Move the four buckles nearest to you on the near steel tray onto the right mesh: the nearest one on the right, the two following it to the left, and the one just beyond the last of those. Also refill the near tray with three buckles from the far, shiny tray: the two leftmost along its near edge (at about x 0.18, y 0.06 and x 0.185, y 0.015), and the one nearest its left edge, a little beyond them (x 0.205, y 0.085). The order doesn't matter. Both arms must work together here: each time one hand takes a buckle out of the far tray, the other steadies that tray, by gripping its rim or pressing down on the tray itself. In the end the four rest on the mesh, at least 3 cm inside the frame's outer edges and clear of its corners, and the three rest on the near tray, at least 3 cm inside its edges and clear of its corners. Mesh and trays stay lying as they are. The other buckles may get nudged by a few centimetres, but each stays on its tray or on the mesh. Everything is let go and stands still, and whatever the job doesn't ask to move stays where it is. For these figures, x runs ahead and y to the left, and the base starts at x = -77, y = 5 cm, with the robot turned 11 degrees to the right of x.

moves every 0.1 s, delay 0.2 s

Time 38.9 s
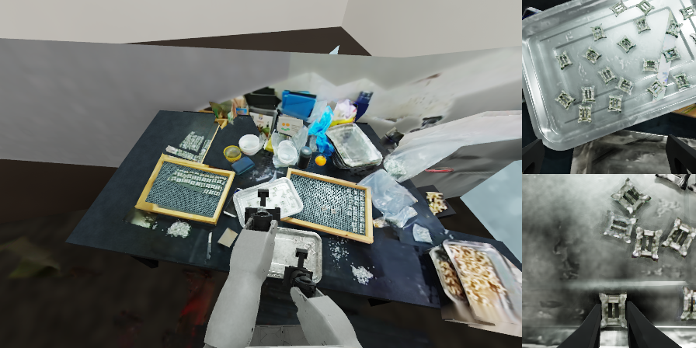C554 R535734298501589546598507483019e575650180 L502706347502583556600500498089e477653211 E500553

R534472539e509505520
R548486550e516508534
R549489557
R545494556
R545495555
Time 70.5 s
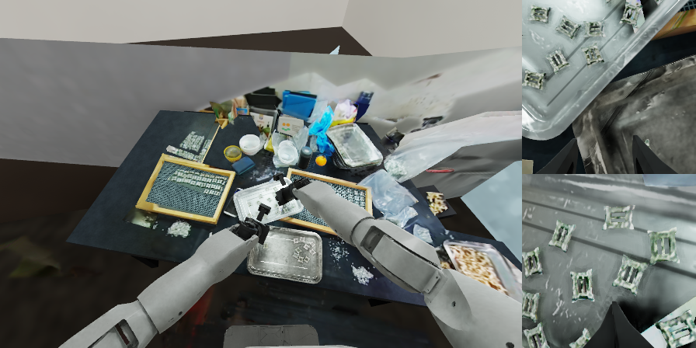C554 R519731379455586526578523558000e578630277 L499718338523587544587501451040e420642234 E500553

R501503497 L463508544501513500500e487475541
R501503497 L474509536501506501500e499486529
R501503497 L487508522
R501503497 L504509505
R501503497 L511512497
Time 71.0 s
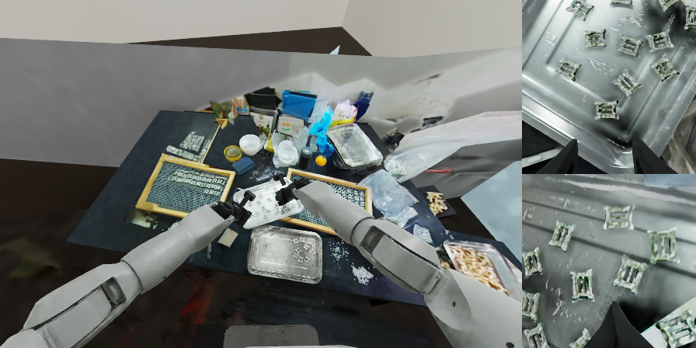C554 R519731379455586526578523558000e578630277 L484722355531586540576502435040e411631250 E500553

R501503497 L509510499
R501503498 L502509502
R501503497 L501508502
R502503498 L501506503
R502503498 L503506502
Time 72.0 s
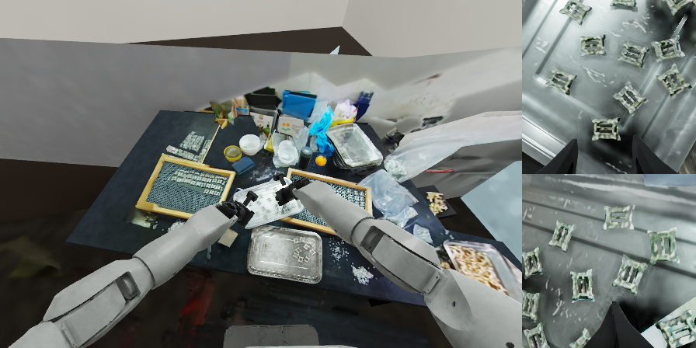C554 R519731379455586526578523558000e578630277 L487727357532586539576501435040e416633253 E500553

R501503498
R502503498
R503503498
R502503498 L501504500
R502503498 L502507501
R501503497 L503508502
R502503498 L505506502
R502502498 L505505502
R501502498 L504505502
R501503497 L503505502
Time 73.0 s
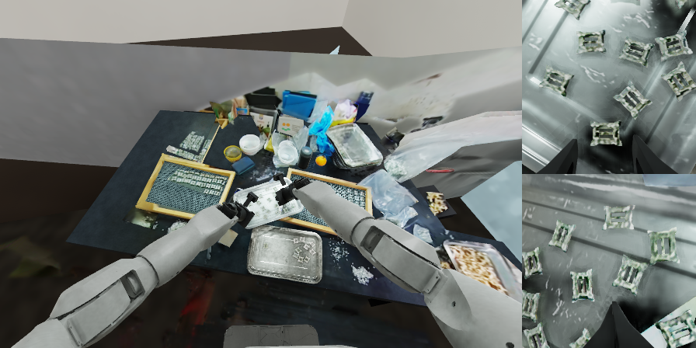C554 R519731379455586526578523558000e578630277 L487730357532586539576501435040e418633254 E500553

R501502498 L503504501
R501502498 L503503502
R501503497 L502502502
R501503498 L502503501
R501502498 L502503501
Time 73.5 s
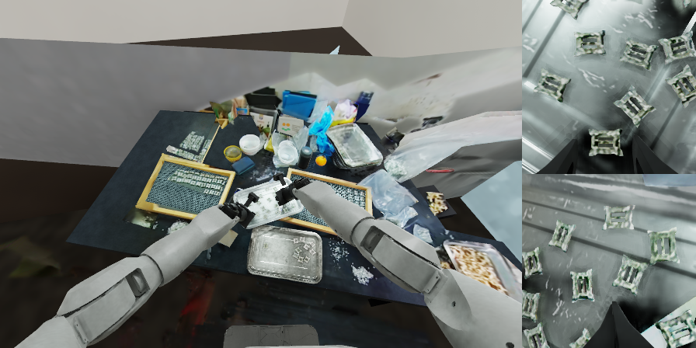C554 R519731379455586526578523558000e578630277 L488733358532586539576501435040e421634254 E500553

R502503498 L502503500
R503503498 L502502500
R502502498 L502502500
R502502498 L502502499
R501502498 L502501499
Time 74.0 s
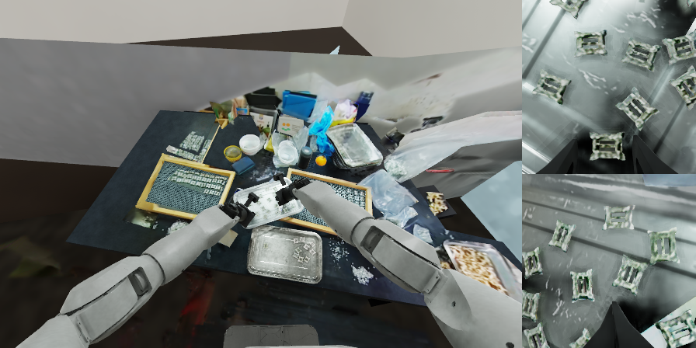C554 R519731379455585526578523558000e578630277 L488733358533586539576501435040e421634255 E500553

R501502497 L502501500
R501502497 L502501500
R501502498 L502501499
R501502498 L502501499
R501502498
R501503498 L502501500501500500476
R501503498 L502501500501500500476
R502503498 L501500499500500500487
R503503498 L500501499500500500492
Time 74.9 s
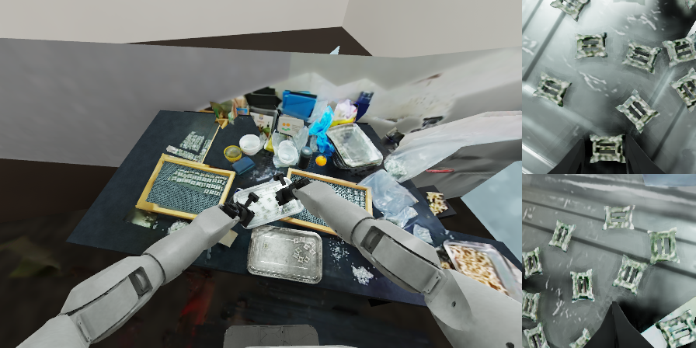C554 R519731379455585526578523558000e578630277 L489733359533586539576501434027e422634255 E500553

R503503497 L499500499500500500492
R503503497 L499501499500500500492
R501503498
R501502498
R501502498 L500494499
R502503498 L500486500
R502503497 L502472496499500501490
R503503498 L503461495500498501490
R502503498 L517463480501497501490
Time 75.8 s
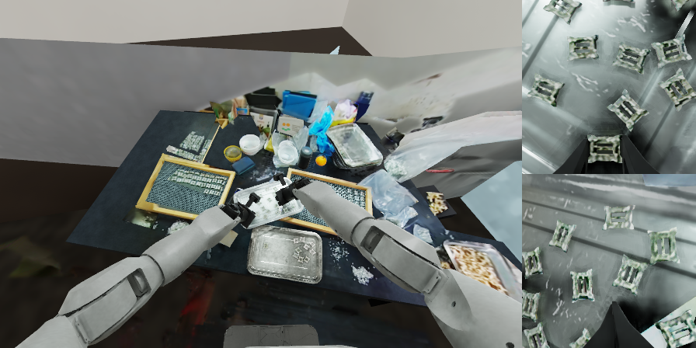C554 R519731379455585526578524558000e578630277 L490731357532586539575501434025e420634254 E500553

R501502497 L530475463500497502490
R502503498 L543493444498497501490
R502503498 L551503436497497500490
R501502497 L550505441498497500490
R503503498 L549504445499497500490
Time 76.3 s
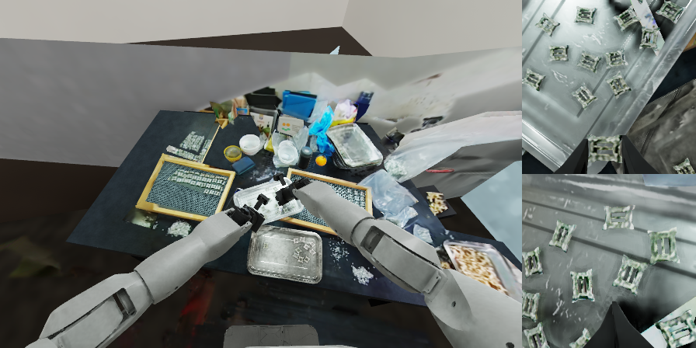C554 R519731379455585526578524558000e578630277 L499718345525587542580506440025e417637245 E500553

R501503498 L536513460499497500490
R501503497 L527523471499498500490
R503503498 L513527486e512504500
R502503498 L503524497e507500507
R502503498 L497515506
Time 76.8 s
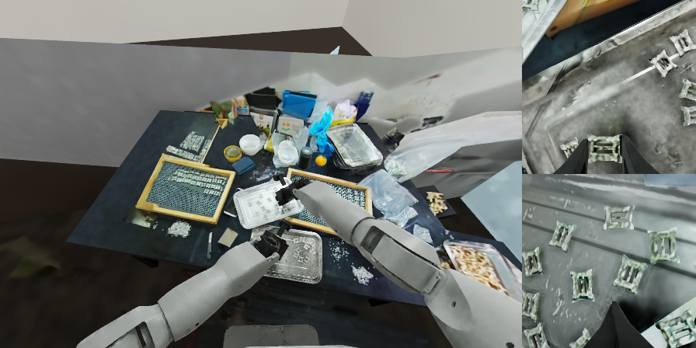C554 R519731379455585526578524558000e578630277 L518726323523588541582506443025e427645232 E500553

R502503498 L497508510
R503503498 L500504507
R503503498 L503503504
R502503497 L503502503
R502503498 L502501503
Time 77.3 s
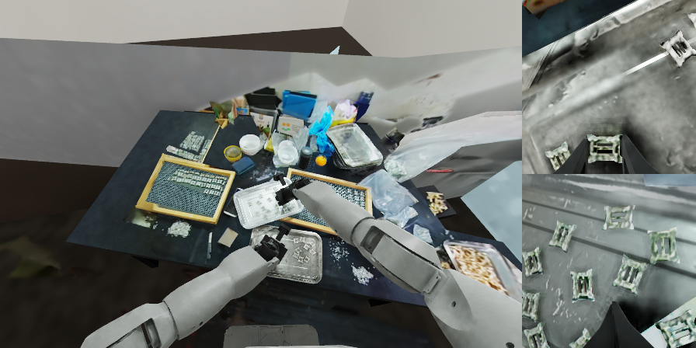C554 R519731379455585526578524558000e578630277 L517733323521588542582507444025e429646233 E500553

R502503498 L502500503e499497508
R502502498 L502499503e498497508
R503503498 L500497505
R502503498 L497497507
R501502498 L497497506
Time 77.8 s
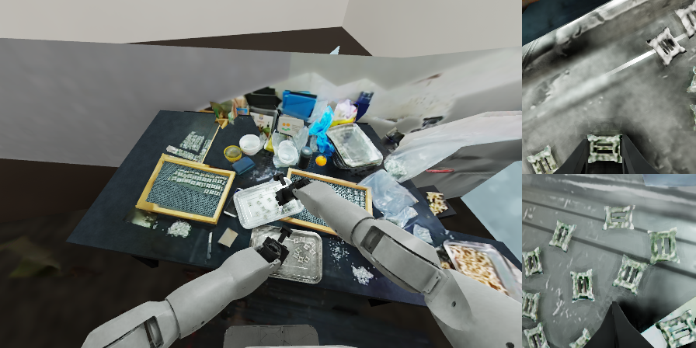C554 R519731379455585526578524558000e578630277 L519735321523588541582505443025e429645235 E500553

R502503498 L499498504
R503503498
R502503498
R503503498
R502503498
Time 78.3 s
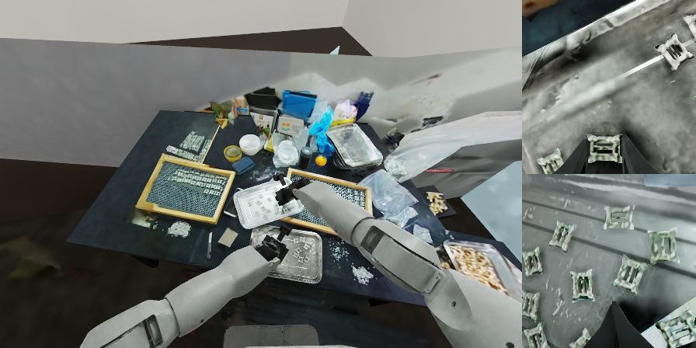C554 R519731379455585526578524558000e578630277 L518734323522588542582506443025e429645235 E500553

R503502498 L500499500500499500514
R503503498 L500499500500499500508
R502503498 L501499499500500500505
R501503497 L501498499
R502502498 L501491499
R502502498 L500485499
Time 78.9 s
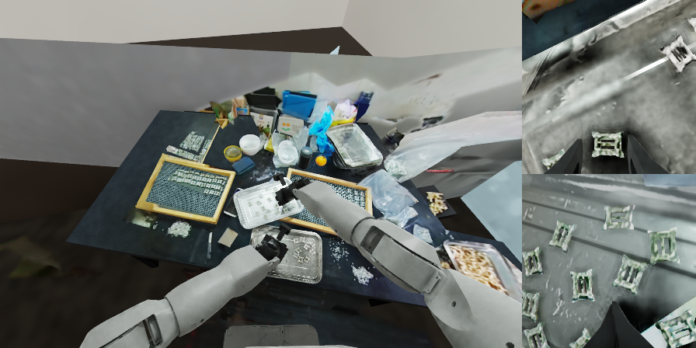C554 R519731379455585526578524558000e578630277 L518734324522588542582507444033e429645235 E500553

R501503497 L498470503500494499500e492498498
R501503497 L495460505499488499500e494500493
R501503497 L487464524499482497500
R501502498 L479474540499478496500
R501502498 L475490547498477497500
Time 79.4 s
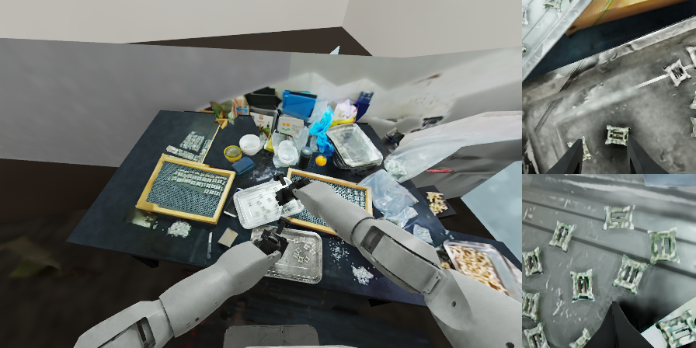C554 R519731379455585526578524558000e578630277 L516721327518588544589505454033e428645235 E500553

R501503497 L478499545498480497500
R501503497 L486506537499485498500
R501502498 L491508530499490498500
R501502498 L499509520499495499500
R502503498 L503511512
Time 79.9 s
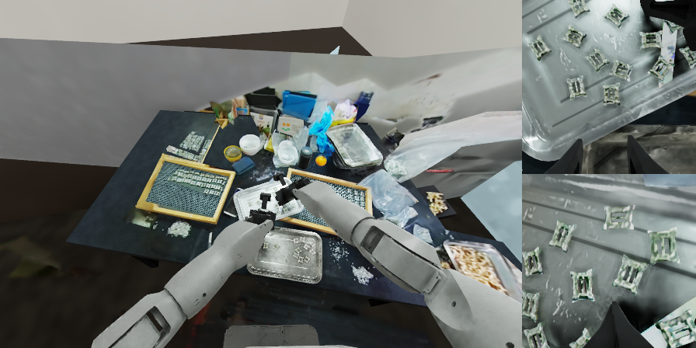C554 R519731379455585526578524558000e578630277 L503718348506588547599501486033e436647237 E500553

R501502498 L504510507
R502502498 L503509506
R502503498 L504508503
R501502498 L505507503
R502503497 L505506503e501497508
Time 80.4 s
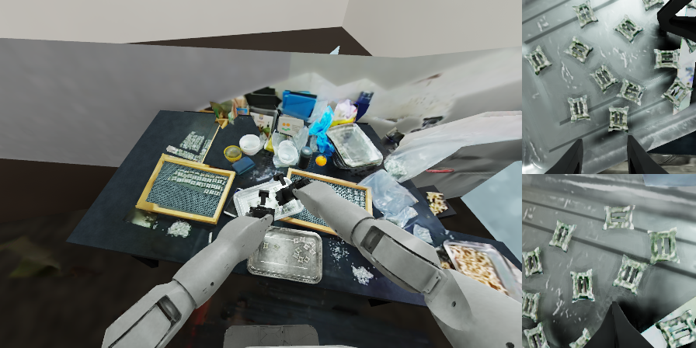C554 R519731379455585526578524558000e578630277 L503723353505588546599500489033e440646242 E500553

R502503498 L504506504e501497508
R501503497 L502504504
R501503497 L500504504
R503503498 L501502503
R502502498 L502500501
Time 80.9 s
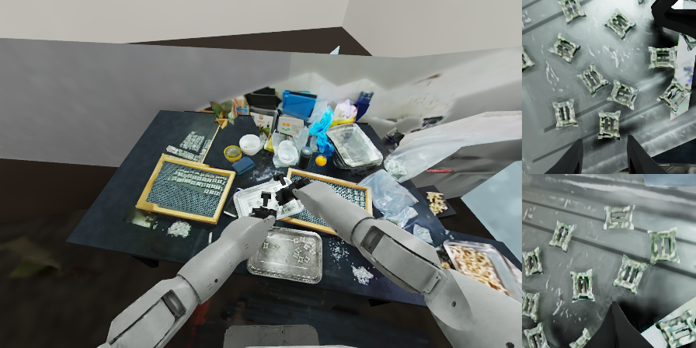C554 R519731379455585526578524558000e578630277 L505727354505589546599500489033e442646244 E500553

R502503497 L503498501
R501502498 L502498500
R501502498 L502499500
R501503497
R501502498
R501502498
R501503497
R501502498
R502502498 L501502502
R502503497 L502505504
R501502498 L502506506
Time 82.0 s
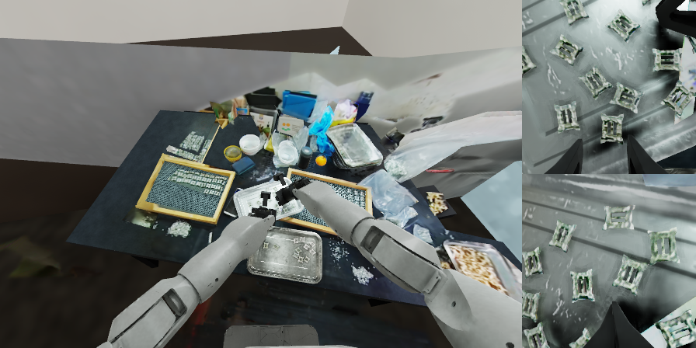C554 R519731379455585526578524558000e578630277 L505727355505589546599500489033e442646245 E500553

R501502498 L502506506
R501502497 L503505504
R501502498 L503505503
R501503497 L501503502
R501502497
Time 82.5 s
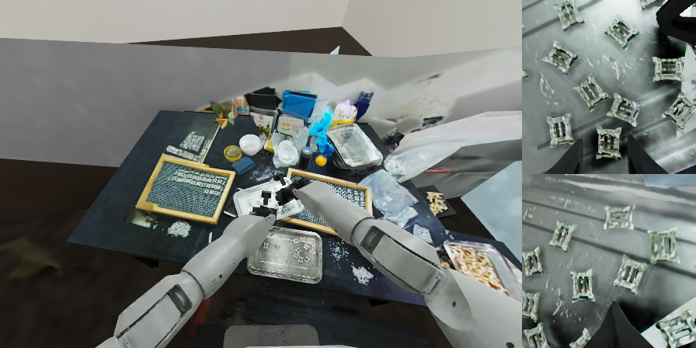C554 R519731379455585526578524558000e578630277 L506730357505588546599500489033e444645247 E500553

R501502498
R501503497
R501503497
R501503497
R501502498
R501502498
R501503497 L501500501
R501502498 L501502501
R501502498 L501503501
R501503497 L503503501
R502502498 L504502500
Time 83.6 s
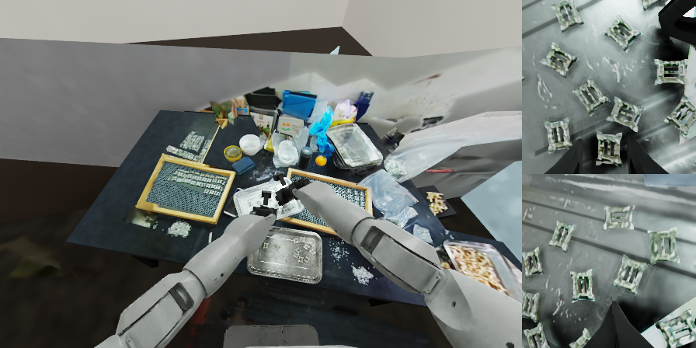C554 R519731379455585526578523558000e578630277 L505731358505588546599500489033e445645248 E500553

R501502498 L503502501
R501503498 L502502500
R501502498 L501502500
R503503498 L501502500
R502503498 L501503500
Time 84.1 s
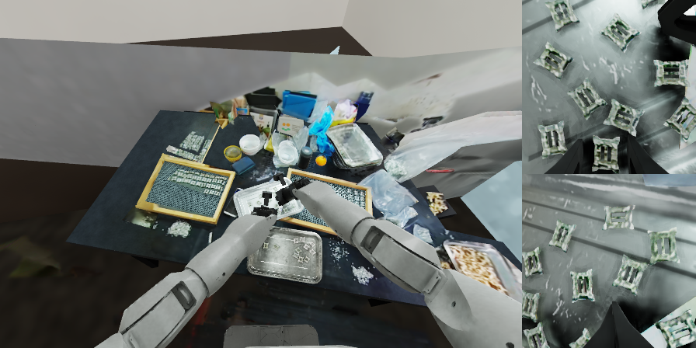C554 R519731379455585526578523558000e578630277 L506732358505588546599500489033e446645248 E500553

R502503498 L501502500
R502503498 L501502499
R503503498 L501502499
R503503498 L501502498
R503503498 L501501498
R502503498 L500501498
R502503498 L501501500
R502502498 L500501499
R503503498 L500501499500500500478
R502503498 L500501499500500500478
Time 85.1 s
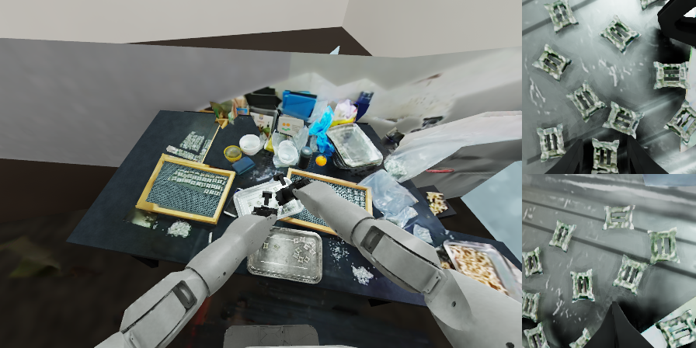C554 R519731379455585526578524558000e578630277 L506732358505588547599500489032e447645249 E500553

R502502498 L498500500500500501489
R502502498 L499500499500500500492
R502503497 L499500500500500500492
R501503497 L500500499500500500492
R501502497
R501502497
R501503497 L500494499
R501503497 L500487499
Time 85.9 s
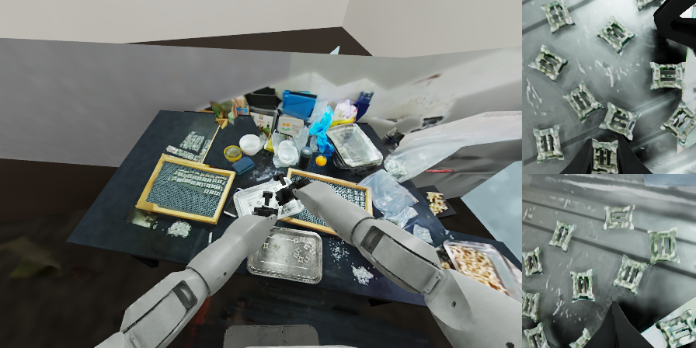C554 R519731379455585526578523558000e578630277 L507732358506588547599500489019e447645249 E500553

R501502498 L500475495
R501502498 L500464493500501500490
R501502498 L502467474501502501490
R502502498 L502477454501503502490
R502503498 L503493435500503502490
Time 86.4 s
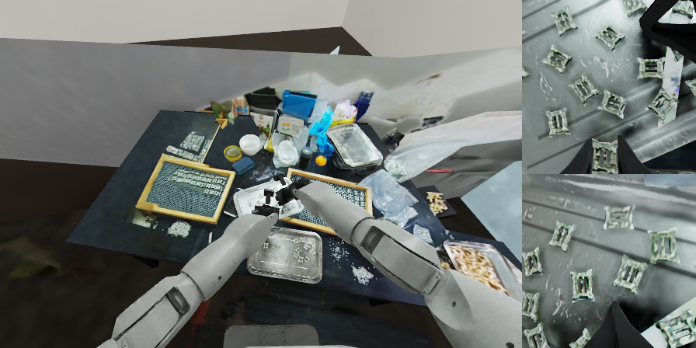C554 R519731379455585526578523558000e578630277 L507722355505588547599501488019e443646244 E500553

R501502498 L504504427498504502490
R502503498 L503507431499503502490
R502503498 L502506439500503502490e492506450
R502503498 L502514456e500505460
R503503498 L504526466500502501490
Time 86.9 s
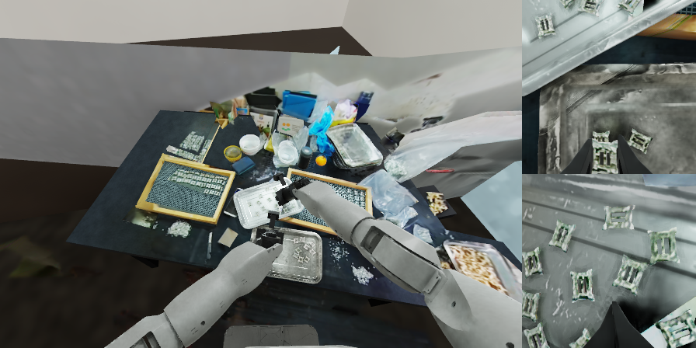C554 R519731379455585526578523558000e578630277 L509720326504588547598505483019e434649226 E500553

R503503498 L504527482
R503503498 L501522496
R502503498 L499513505e511503496
R502503498 L500508507e511503496
R502503498 L502506502
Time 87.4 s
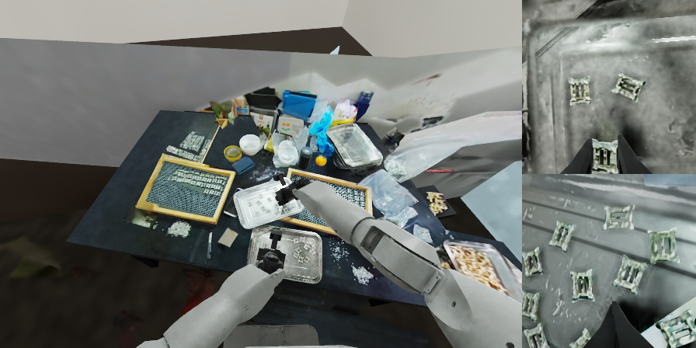C554 R519731379455585526578523558000e578630277 L510731314503588547598507480019e435650216 E500553

R503503498 L504505498
R503503498 L502504500
R503503498 L501502502
R502503498 L502500502e506501496
R502503498 L503498502e505501496
